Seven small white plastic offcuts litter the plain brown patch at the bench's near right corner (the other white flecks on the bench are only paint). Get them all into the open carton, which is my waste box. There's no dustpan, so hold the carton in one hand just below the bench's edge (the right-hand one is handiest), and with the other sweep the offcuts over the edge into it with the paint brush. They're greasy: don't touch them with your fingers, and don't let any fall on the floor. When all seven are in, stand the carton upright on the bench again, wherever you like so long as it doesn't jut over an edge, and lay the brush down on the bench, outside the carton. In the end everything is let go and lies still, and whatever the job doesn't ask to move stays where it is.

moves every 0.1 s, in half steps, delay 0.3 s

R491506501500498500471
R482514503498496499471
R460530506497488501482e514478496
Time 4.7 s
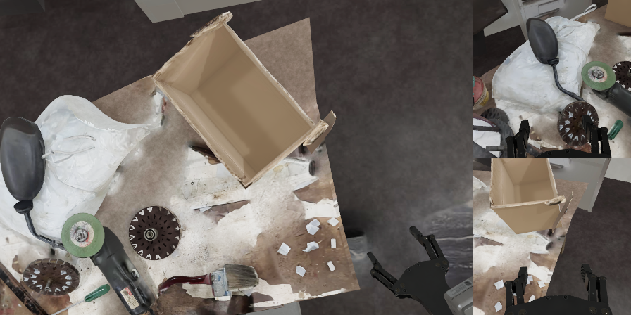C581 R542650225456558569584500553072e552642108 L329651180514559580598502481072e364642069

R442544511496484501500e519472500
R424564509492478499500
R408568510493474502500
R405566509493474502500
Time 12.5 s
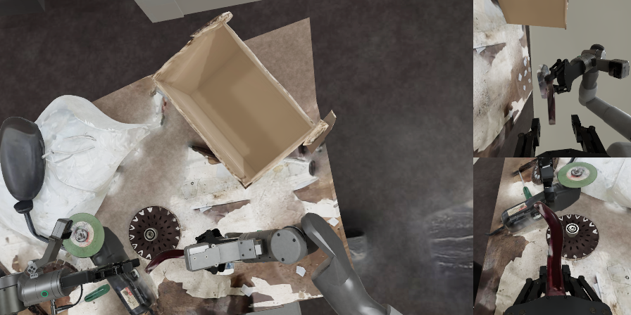C581 R449686209417552481482507598021e560647164 L421678204596517523516402507044e336649117

L554510507
L542504505
L528502505
L511502504
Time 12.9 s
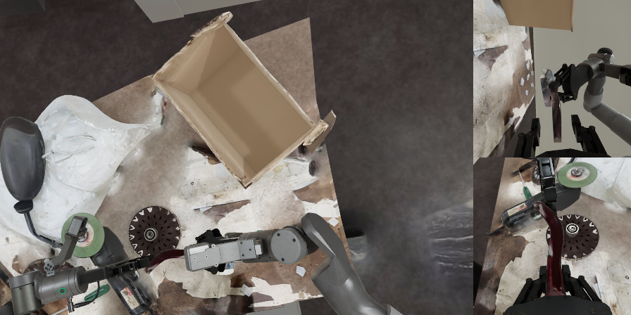C581 R449686209417552481482507598021e560647164 L430680207595519524518402508044e336651120

L504500501e497496503
Le495494503
hold
hold
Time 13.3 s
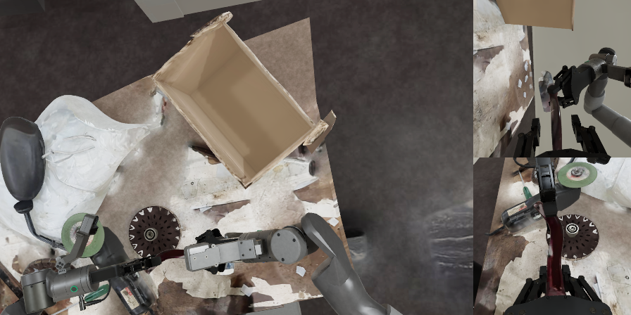C581 R449686209417552481482507598021e560647164 L434681207595519524517402508044e338654121

hold
L500500500500498500460
L500500500500498500460
L501500498500500500470
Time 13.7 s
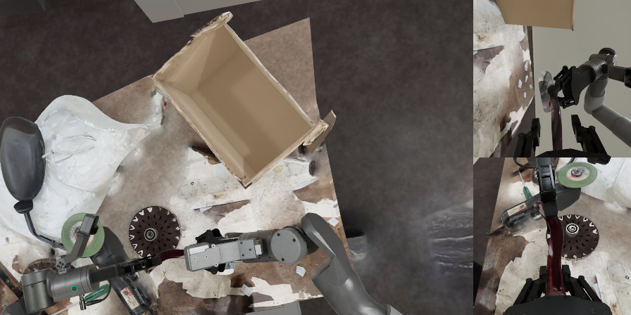C581 R449686209417552481482507598021e560647164 L435681207595519524518402508044e338653122

L501502498499500502488
L500502500499500502488
L500502500500502500488
hold
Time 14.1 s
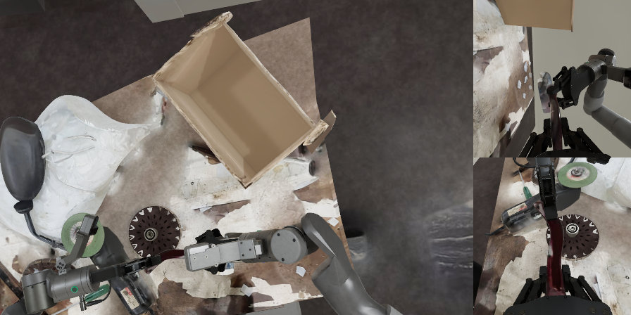C581 R449686209417552481482507598021e560647164 L435681207595519525517402508013e338653122

hold
hold
hold
R500500500499500502540
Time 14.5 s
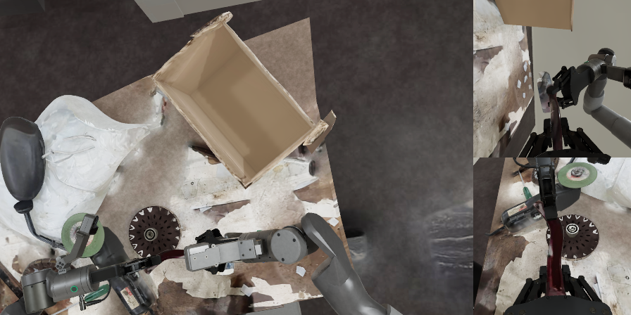C581 R449685209417552481482507598021e560647164 L435680207595519524517402508013e338653122

R500500500499500502540
R500500500498500499533
R499500497498500499513 L501496498
hold
hold
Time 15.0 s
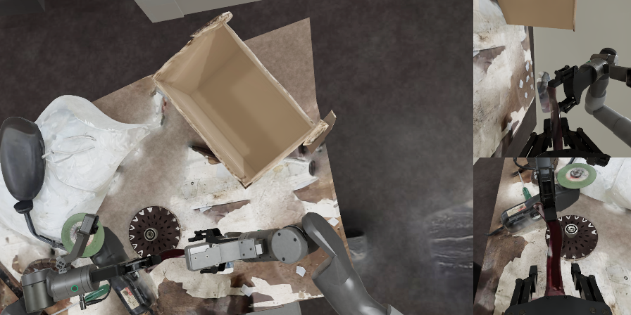C581 R449685210416552481482507598052e560647164 L434681207595520524518402508013e338653122

hold
hold
R501496498
R502492501
R508472502
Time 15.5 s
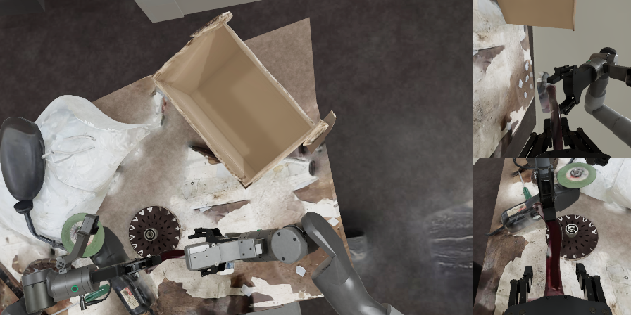C581 R449685210416552481482507598059e560647165 L435681207595519524518402508013e338653122

R514456502
R523440520503504499500
R531430535501508496500e527452513 Le492490506
R537432560502516494500e524452516 Le490488505
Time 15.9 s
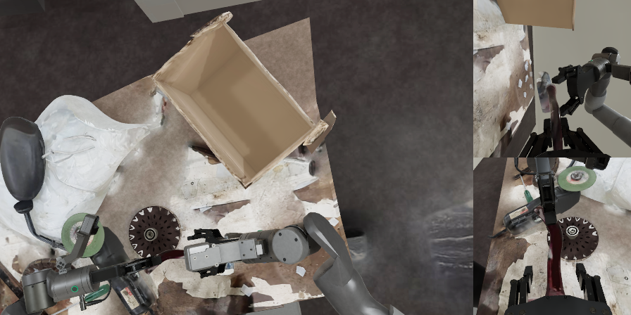C581 R450681210416551481482508598059e561646165 L435681207595519524518402508013e338653122

R543440583504524493500
R547448601503530490500
R549454615501534490500
R549460621501536490500 L502500501
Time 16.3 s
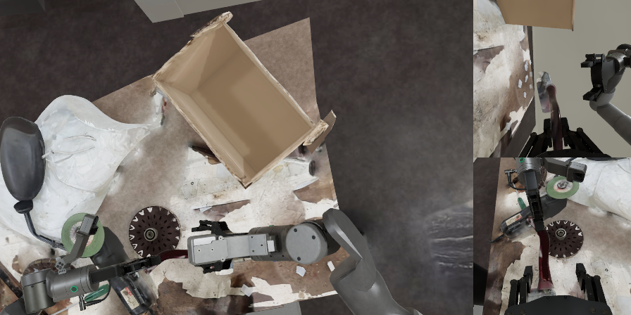C581 R456668218416553488491509599059e565638167 L434681207595519524517402508013e337652123

R550468623503536490500 L501500503
R550478623503536490500 L510502507499502502490
R549488623501536490500 L517504514501506504490
R549492623501536490500 L530502524500510506490
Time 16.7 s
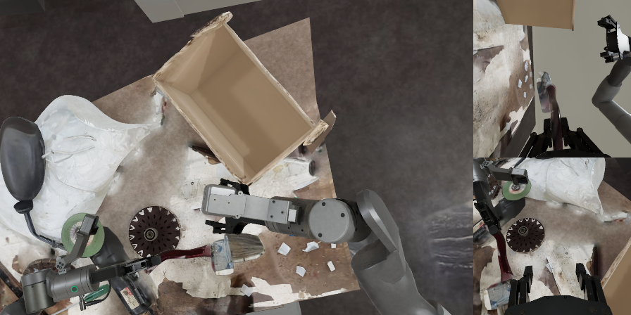C581 R466660241420559508516509598059e565635172 L435681207595519524517402508013e337652123

R549494623501536492500 L540504534499512508490e520516567
R549502623501536492500 L548502539499516508490
R549510623501536490500 L552504542499518510490
R548518618501536492500 L552502546501518509490
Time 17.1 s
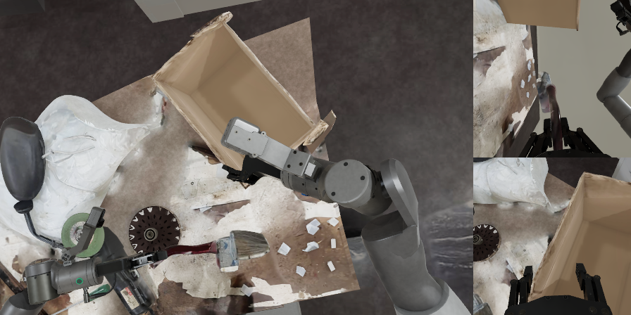C581 R477659266430565528542506590059e560636180 L439682211595523519522403508013e339654130

R547522616501536492500 L552502546501518509490
R541522600499530491500 L552504546499518510490e540486599
R532518584498524493500 L551504544499518510490e541474600
R523512560499518496500 L542506539501516511490
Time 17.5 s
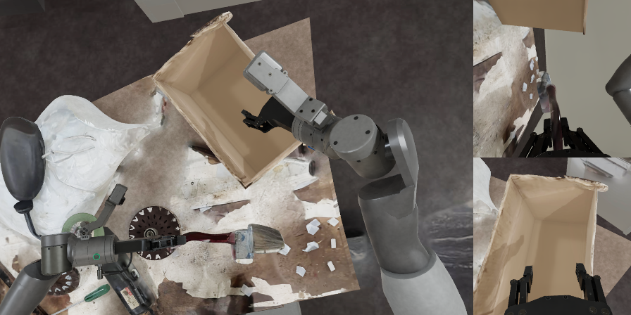C581 R488662291445570546565502576059e553637189 L449683219595530507529405505013e346657147

R512508535501512498500 L538506533501514509490
R507502517 L526504523500510506490
R503500505 L517502514499506504490e512476535
L508502507e498480518
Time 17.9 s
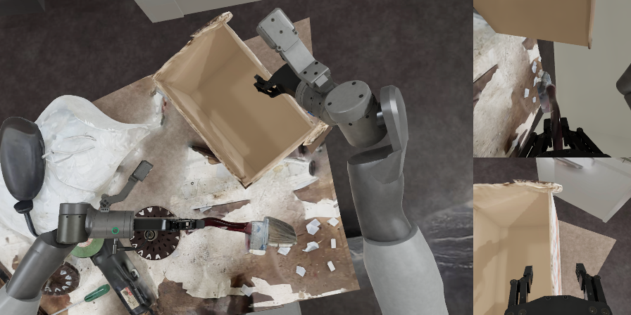C581 R494666306456572553576499565059e546637197 L458684226593536495536407502013e354653164

L501502503
hold
hold
hold
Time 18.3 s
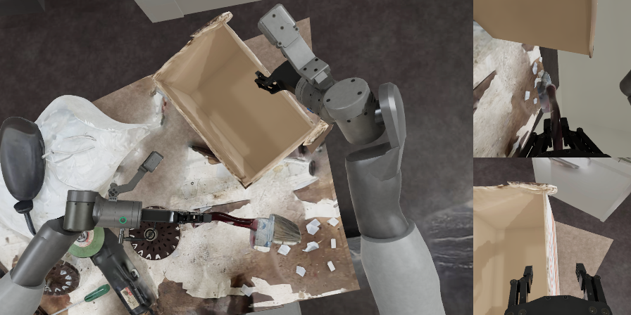C581 R494666308457572554577499563059e545637197 L461684229592538492538407501013e357650170

hold
R499508502500500500488
R499514504500500500488
R494532504500500500493
R492546506
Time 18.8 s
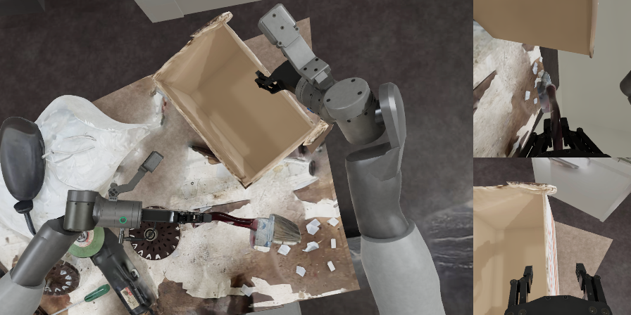C581 R494666308457572554577499563057e545638197 L461684229592538491538408501013e357650170

R489554507
R491554508
R492542504
R496530501
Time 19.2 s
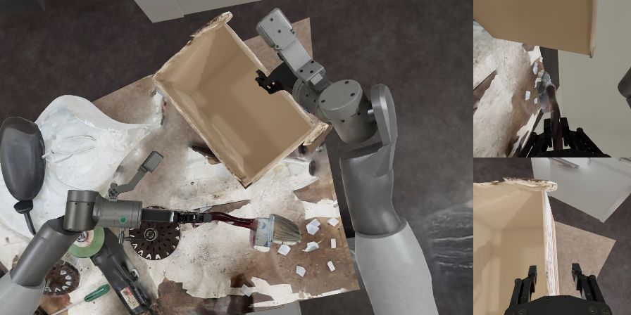C581 R493672309457572555578499563048e543640197 L461684229592538492538408501013e357650170

R497514501
R500506500
hold
hold
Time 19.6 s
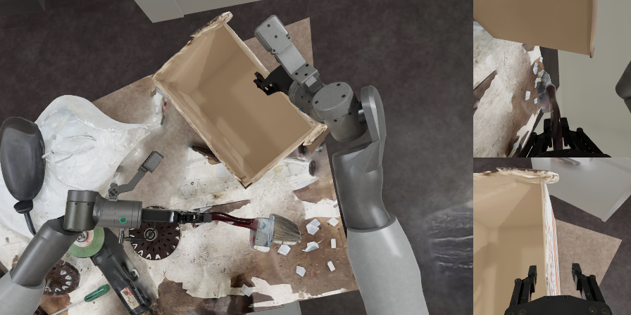C581 R491679310457572554578499563048e541642198 L461684229592538492538408501013e357650170

hold
R500502500500500500460
R500502500500500500460
R500500500500500500464
R500500500500500500484
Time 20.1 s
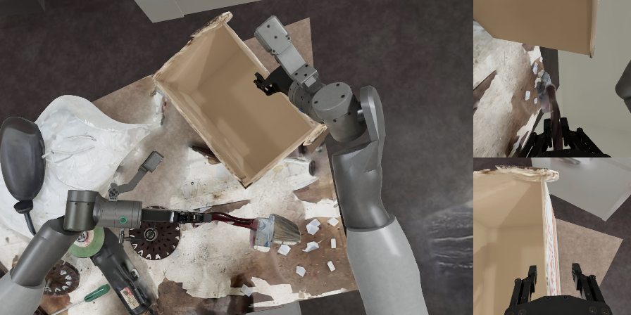C581 R491680310457572554578499563042e540642198 L461684229592538491538408501013e357650170

hold
hold
hold
R501496498
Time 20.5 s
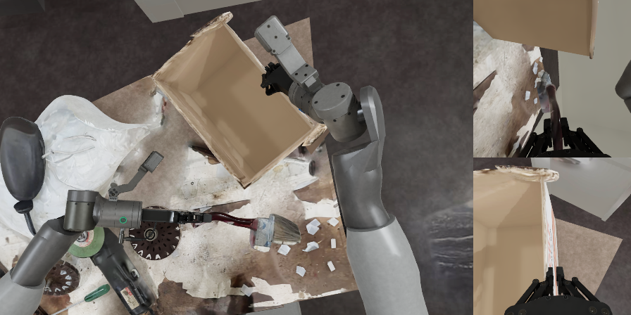C581 R492680310457572554578499563005e541642197 L461684229592538491538408501013e357650170

R501494498
R509478492
R516462488500502500496
R521446488502504501496
R517438487501504503496
R513452492
R508464496
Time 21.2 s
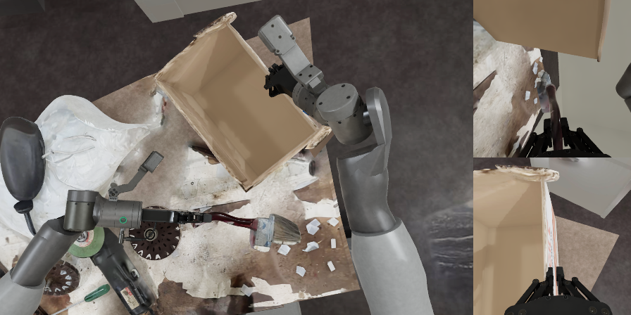C581 R494676308458573554578499562005e543641197 L461684229592538491538408501013e357650170

R503478499
R500484500
R498488499
R497490501
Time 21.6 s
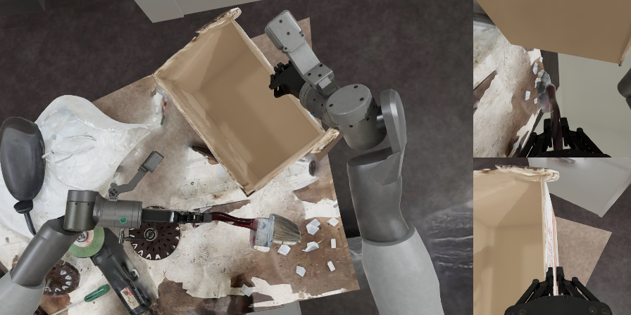C581 R497669306459573554579500561005e545639196 L461684229592538491538408501013e357650170

R499492502
R499492502
R497492501
R497492501
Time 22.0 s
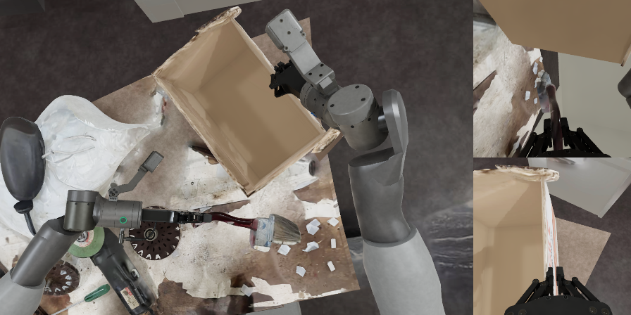C581 R497669306459573555579499561005e546639196 L461684229592538491538408501013e357650170

R497492501
R497492501
R499492502
R499492502
R500494500
R500496500
R500496500
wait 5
R512500495500504500496
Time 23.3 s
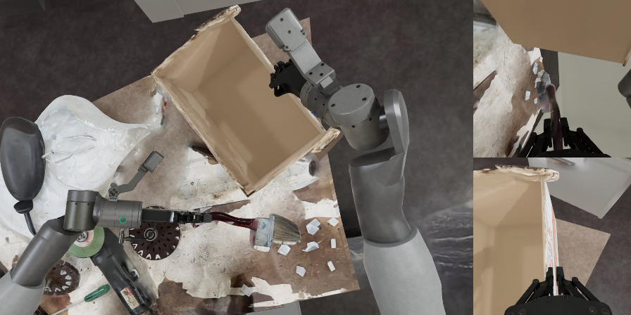C581 R497668307458572555579500561005e546639195 L461684229592538491538408501013e357650170

R526500492
R559502481501510498496
R584502475500514500496
R612504465500518500496 Le489480509
R629504458499520497496 Le486476510
R636506456499522497496 L493504502
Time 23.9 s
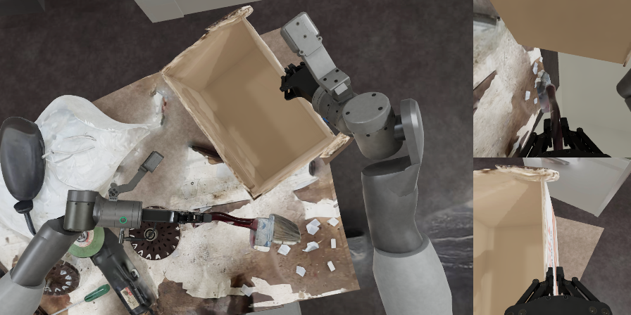C581 R504667304460572557582500557005e550639191 L461684229592538491538408501013e357650170

R634506457499522497496 L496502501
R629506458499520497496
R625504458499520497496e542472436
R625506456498520499496e537472438 Le490484505
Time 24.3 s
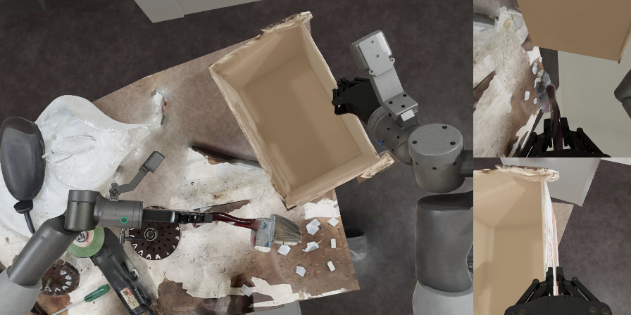C581 R530666296469572562589500545005e560638178 L461684229592538491538407501013e356647172

R628508455499520497496 Le489482507
R626512455498520499496 L496504501
R625516452498518499496
R615534445499516497496
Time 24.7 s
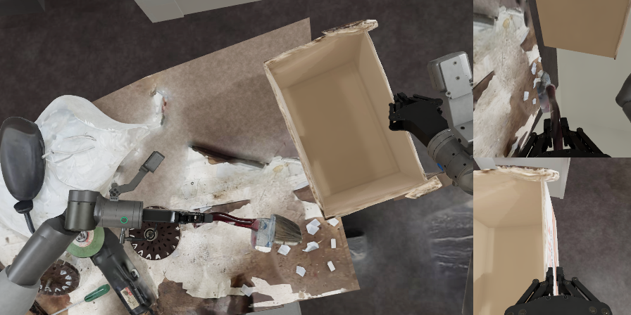C581 R551666289477572566594500534005e567634167 L462684229592537491537407501013e355646172

R603552436498514499496
R583582424497508501496 Le492486504
R573600418 Le492484506
R557616413 L501502496
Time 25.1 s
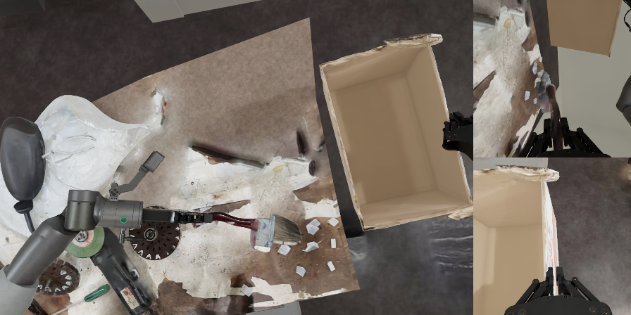C581 R578669278486571569598499522005e570634155 L461684229592538491538407501013e355645173

R551618414 L507500490
R540624414 L517502474
R531628416 L525506462
R520634418 L534508446
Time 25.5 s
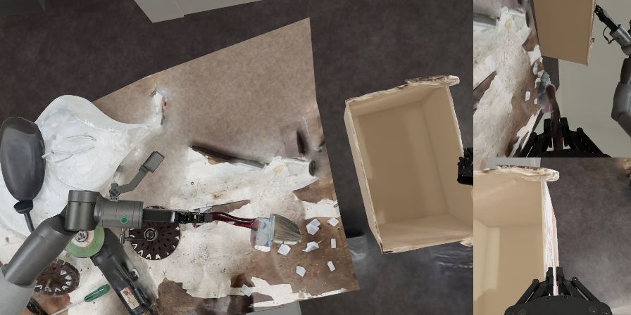C581 R591688263487571569598498520005e567639144 L462684229592538492538408501013e354643173

R516636419 L539508437498504499490
R514632423 L540508433
R513628427 L542508436
R501608437 L536512447
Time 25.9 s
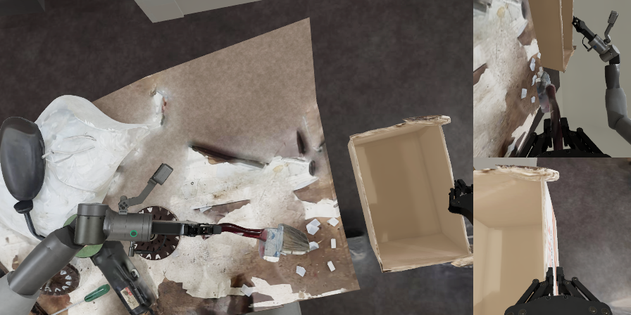C581 R596713247487571569598498520005e563645137 L467685221592538492538408501013e353645171

R491592444 L531516455e513536479
R471560459 L522518471e517536480
R454540466 L521512481499502497490
R431520473 L512514495
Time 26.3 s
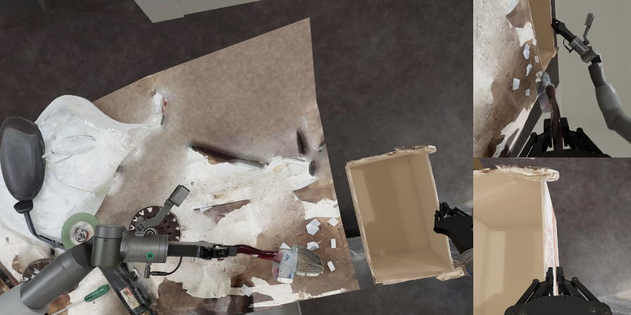C581 R598736234487572569598499520005e558651135 L474688210592538491539408501013e353648168

R419510476 L509516499
R423502479 L505514497e514520490
R433502480 L503510497e513520487
R454504485 L503504499
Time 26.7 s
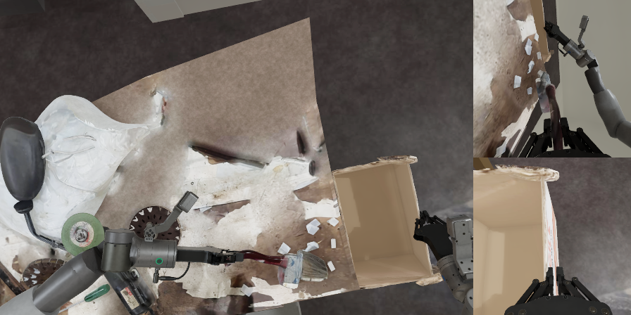C581 R587742229488572569598499519005e553654129 L477691207592538490538408500013e356653166

R470504490 L500504500
R486504491
R494504494
R500506494
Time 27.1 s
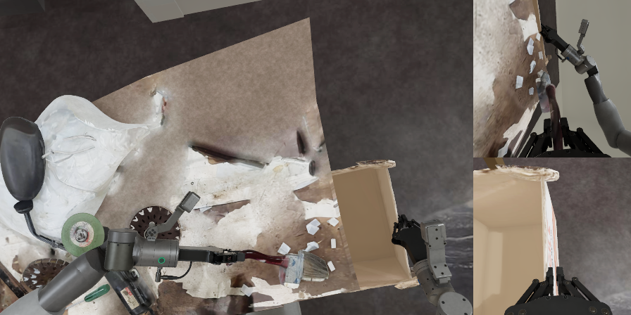C581 R576742226487572569598499519005e549654121 L478693207592538490538407501013e357655164

R499506496
R499506496
R499506496
R499504496
R499504496
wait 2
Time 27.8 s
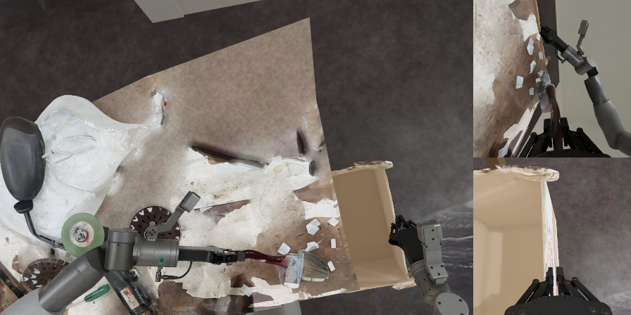C581 R574742226487572568598499519005e549654120 L478693207592538490538407501013e357656164

L512500502
L524500504
L552498508
L572498513
L582496514e577528516
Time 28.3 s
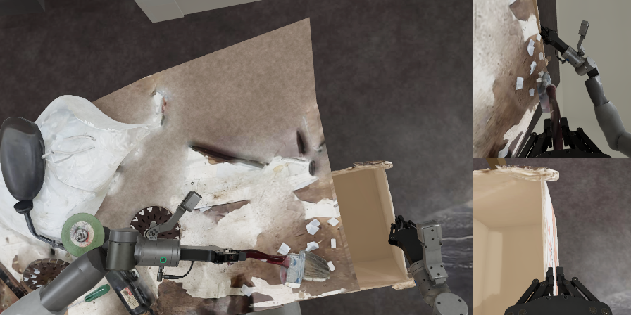C581 R574743226487572568598499519005e549654120 L479693207592538490538408501013e359656165

L582496514e580528511
L562494510
L539494508
L499474516
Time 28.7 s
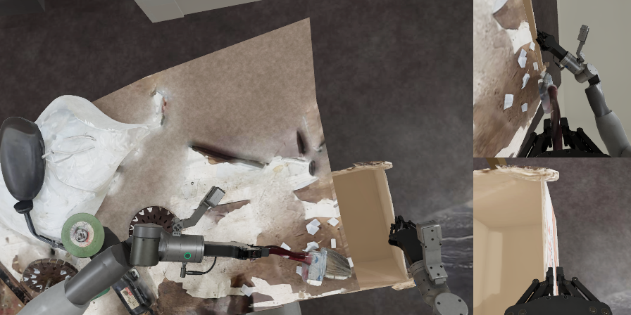C581 R574743225487572568598499519005e549654120 L493694210591539489539408500013e370659169

L470452520
L428456540e465492493
L401472552e457490490
L418488547
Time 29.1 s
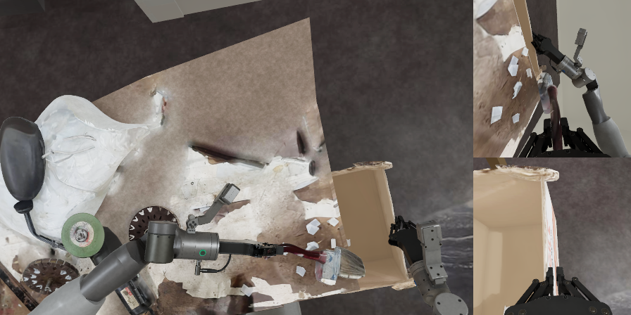C581 R574743225487572568598499519005e549654120 L498692212591539489539408501013e375660170

L442500536
L474518515
L491536510
L510522501
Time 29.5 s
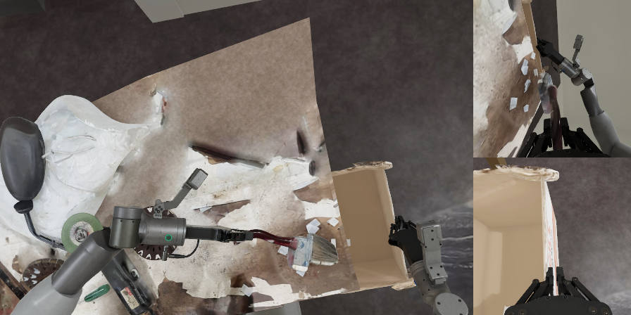C581 R574743225487572568598499519005e549654120 L482689220592539489539408500013e369658169

L522498503
L544494508
L561494511e539490529
L568492509e546488532
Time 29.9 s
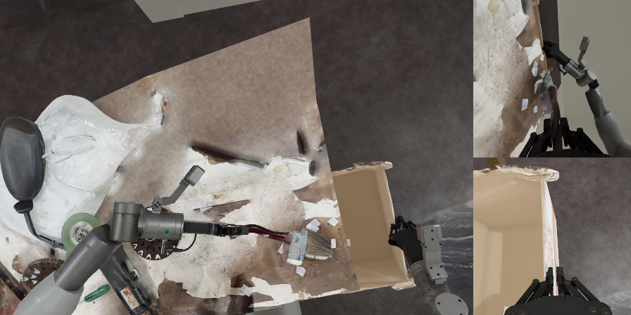C581 R574743225487572568598499519005e549654120 L480694221592539490539408501013e370659169

L565494513
L549494510
L534494505
L498474512
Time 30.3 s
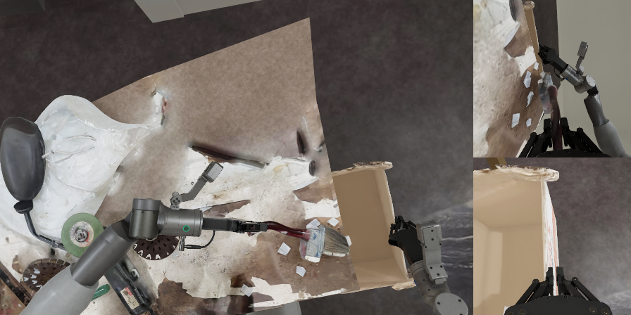C581 R574743225487572568598499519005e549654120 L492694224592539490539408501013e377658174

L473452519
L434454542
L409468555
L421496548
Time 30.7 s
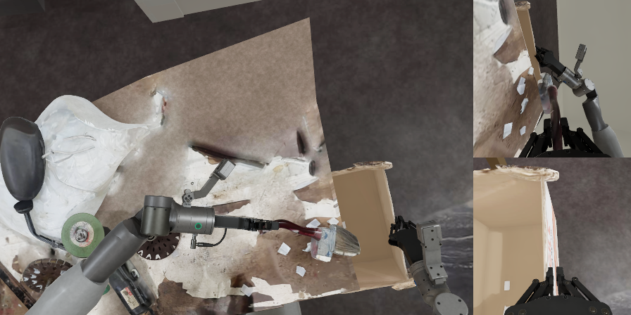C581 R574743225487572568598499519005e549654120 L495692225591539489539408501013e381657176

L447514535
L478522516e495486509
L495522509e498486512
L508516502
